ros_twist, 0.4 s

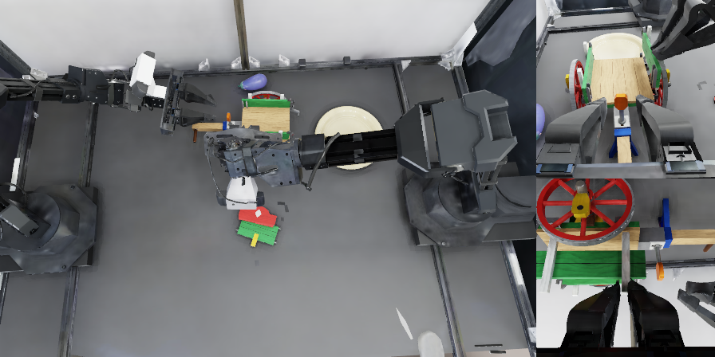R 160 2 145, 61 -3 -79, 7 100 1, 7. L 226 79 138, -14 -97 -22, -99 14 0, 29. Camera -162 -30 810, 31 -1 -95, -6 -100 -1

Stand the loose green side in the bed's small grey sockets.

right_twist: {linear: {x: -0.003, y: -0.017, z: -0.025}, angular: {x: -0.07, y: 0.00, z: 0.00}}
right_gripper: {position: 0.000}
left_twist: {linear: {x: 0.000, y: 0.000, z: 0.000}, angular: {x: 0.00, y: 0.00, z: 0.00}}
left_gripper: {position: 0.030}
